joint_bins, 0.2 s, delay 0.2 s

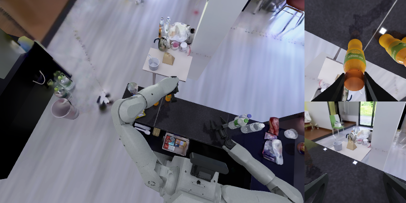R joints -48 -75 83 127 -64 11 -23, 512 -163 81, 83 53 -17, 54 -84 0, 89. L joints -38 144 23 -101 21 -28 54, 579 263 192, 1 0 -100, -46 89 -1, 31. Camera 117 264 1340, 29 9 -95, 30 -95 0

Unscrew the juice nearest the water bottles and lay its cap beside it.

128 128 128 128 128 128 128 253 123 137 135 129 131 128 128 0
